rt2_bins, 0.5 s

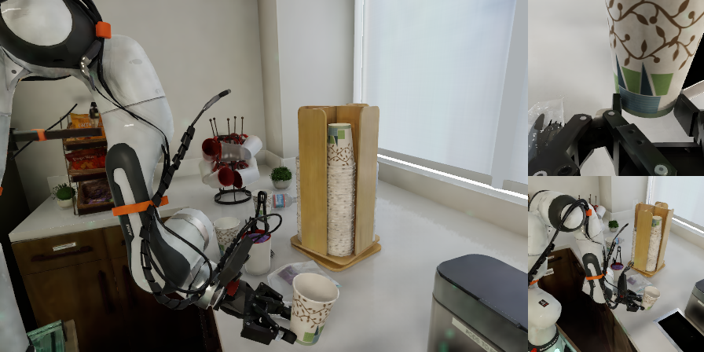R 470 -168 62, 61 -66 -43, -72 -69 3, 54. Camera 154 -568 527, 54 80 -28, 82 -57 -6

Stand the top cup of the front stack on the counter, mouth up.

0 128 128 127 128 128 129 98
